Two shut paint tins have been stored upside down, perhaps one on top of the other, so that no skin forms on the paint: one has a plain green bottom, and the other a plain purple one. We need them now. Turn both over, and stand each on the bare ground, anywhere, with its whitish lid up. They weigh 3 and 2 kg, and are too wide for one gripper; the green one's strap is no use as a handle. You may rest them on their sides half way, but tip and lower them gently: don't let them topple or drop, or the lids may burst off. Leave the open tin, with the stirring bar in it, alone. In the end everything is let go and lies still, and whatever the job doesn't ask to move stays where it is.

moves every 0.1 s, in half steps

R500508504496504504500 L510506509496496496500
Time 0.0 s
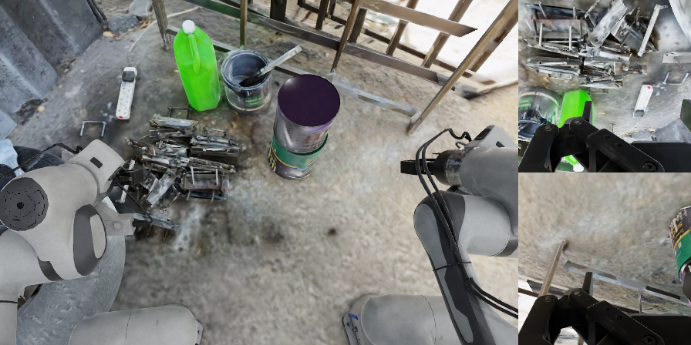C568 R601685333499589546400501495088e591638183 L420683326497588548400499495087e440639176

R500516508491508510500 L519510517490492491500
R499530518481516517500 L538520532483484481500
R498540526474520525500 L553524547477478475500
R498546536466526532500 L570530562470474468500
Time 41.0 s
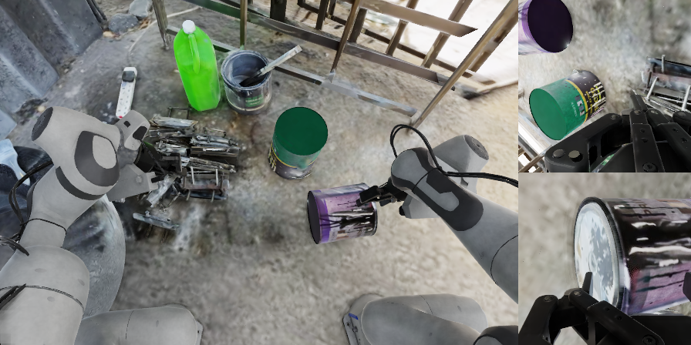C568 R582739322459591490410458486088e596613229 L455701333555583507417555499000e438615214

R464530504506506500500
R470524502506506500500
R476520503506506500500
R480514503506508500500
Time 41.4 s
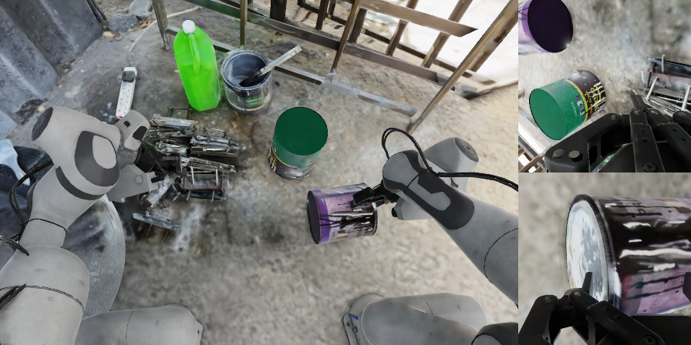C568 R578741322459590490411458485088e596613231 L455701333555583507417555499000e438615214

R482512505506508500500
R478508501506508498500
R474508494506508494500
R468502492509508489500
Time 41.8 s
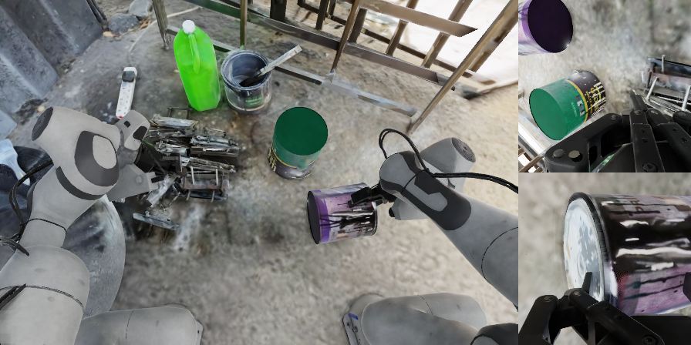C568 R577741322460591491410459486088e595613230 L455701333555583507417555499000e438615214

R467496488509508483500
R459488482509506479500
R457484477508506474500
R451482477506506470500
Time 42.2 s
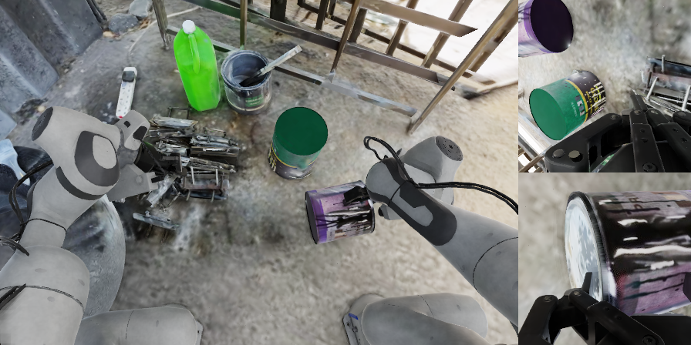C568 R573739323470595494406469485088e593614226 L455701333555583507417555499000e438615214

R449482477504506468500
R447486477502504466500
R447490475500504466500
R445494475496504466500
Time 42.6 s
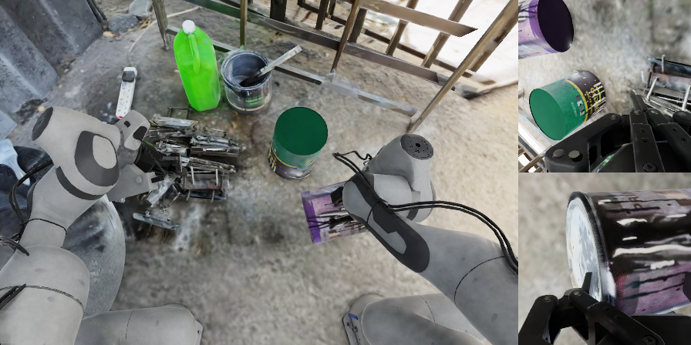C568 R567735322487599496402486485088e590615220 L455701333555583507417555499000e438615214

R441498474492504465500
R439504474490504465500
R439510476488504465500
R439516474488504465500
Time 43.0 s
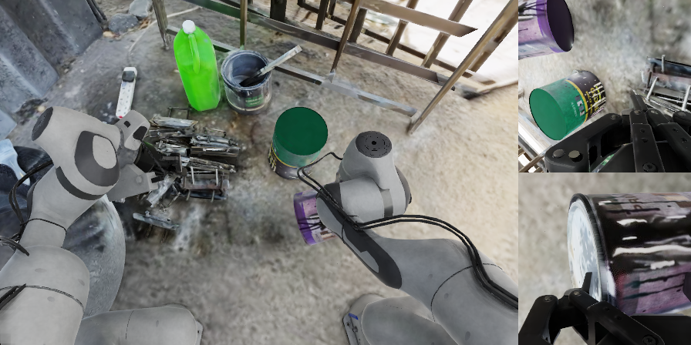C568 R560732321505600495401505485088e586615219 L455701333555583507416555499000e438615214

R441520474488504467500
R441524474488506473500
R443526475487506477500
R445526477487506479500
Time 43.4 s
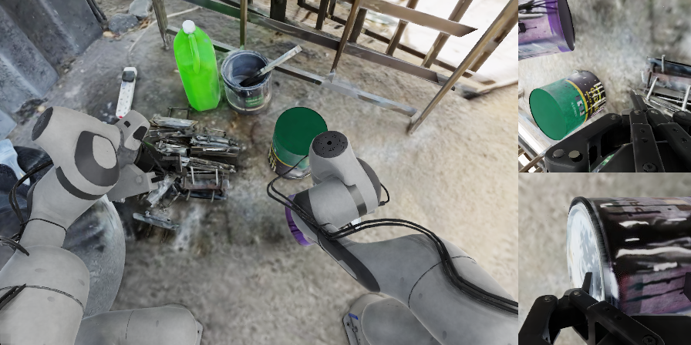C568 R552731319520598493403519485088e582614224 L455701333555583507416555499000e438615214

R445526477485506481500
R445530477485506483500
R447532477485506485500
R449534479485508487500
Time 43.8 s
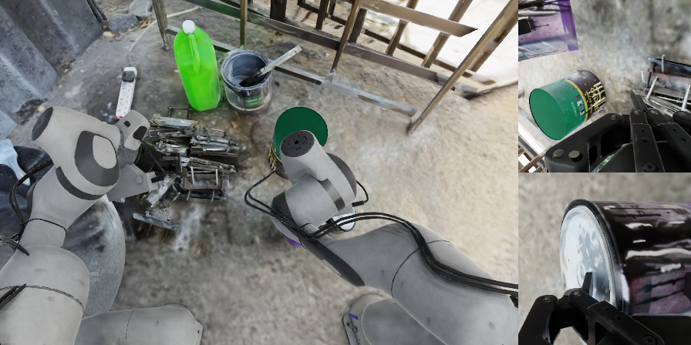C568 R544731317528595489405526486088e580613231 L455701333555583507416555499000e438615214

R453536481485508489500
R455538483483508489500
R457538485483506489500
R461540488485506489500
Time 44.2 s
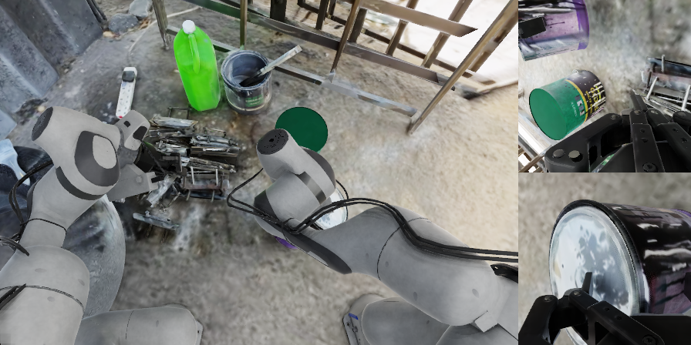C568 R536732316532594484406530486088e578612240 L455701333555583507416555499000e438615214

R463540490485506487500
R467540490487506487500
R469540488487506487500
R473540488491506489500
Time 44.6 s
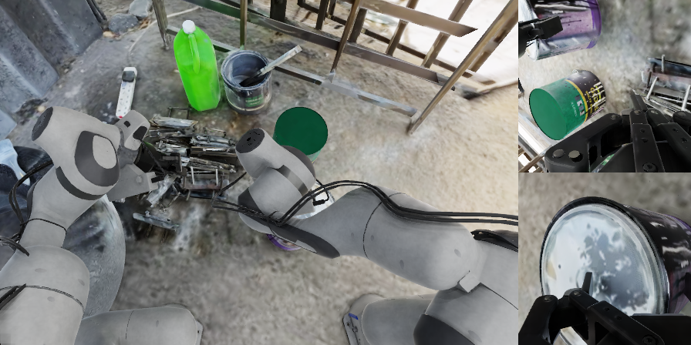C568 R527735314535592480407533486088e576613251 L455701333555583507416555499000e438615214

R477540489493504488500
R483538489495504488500
R487536489495502488500
R489534489497502488500
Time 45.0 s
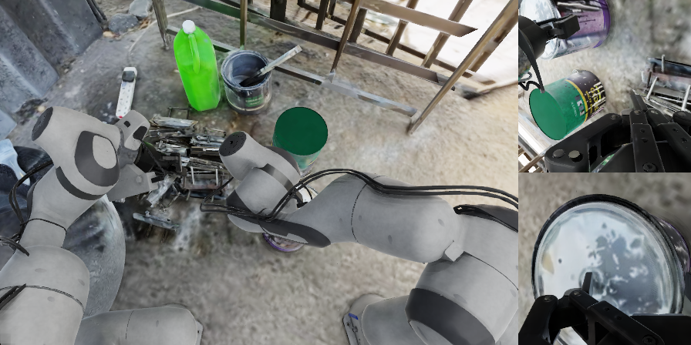C568 R520738314537591480407535487088e574615260 L455701333555583507416555499000e438615214

R489532487497502490500
R487528487496502492500
R487526485498500492500
R491520483498500496500
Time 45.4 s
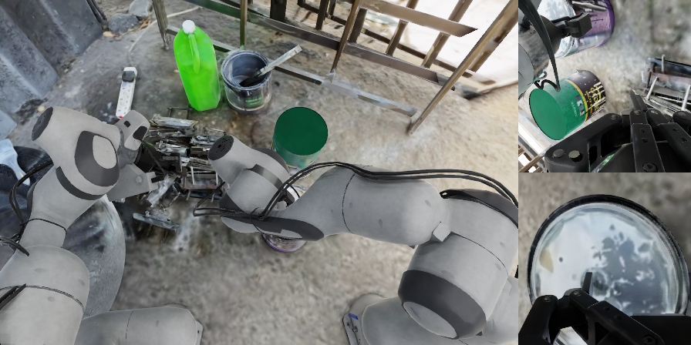C568 R516740313539590480408537487088e573616266 L455701333555583507416555499000e438615214

R487518479500500502500
R481502483
R477490487
R464458492
